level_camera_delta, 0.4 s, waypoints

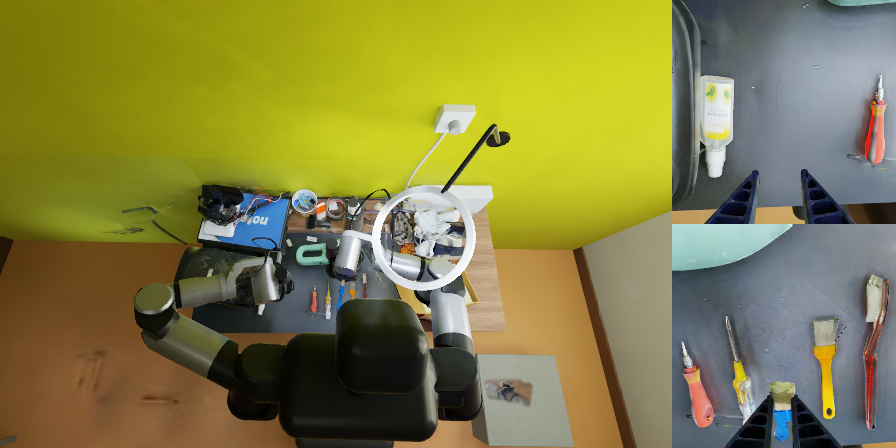R 43 1193 239, -3 100 -2, 99 3 -11, 13. L -186 1157 202, 0 99 14, 100 0 -2, 29. Camera 1308, 1 93 36, 100 -1 0

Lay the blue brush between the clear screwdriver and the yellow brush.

R493542494503486497487 L500500500500500500501
